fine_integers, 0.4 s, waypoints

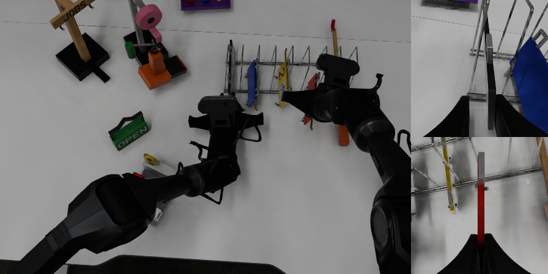R 457 -248 118, 47 10 -88, -10 -98 -17, 5. L 499 -71 42, 93 -4 -36, 3 -99 17, 20. Camera 4 -54 954, 40 3 -92, 7 -100 0
45686,-24780,11762,-29065,2131,-7159,488,49879,-7104,4191,24849,1790,16993,2037

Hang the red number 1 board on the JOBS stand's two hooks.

45687,-24795,11760,-29065,2132,-7158,0,43918,-7747,7723,24496,-131,18204,2598
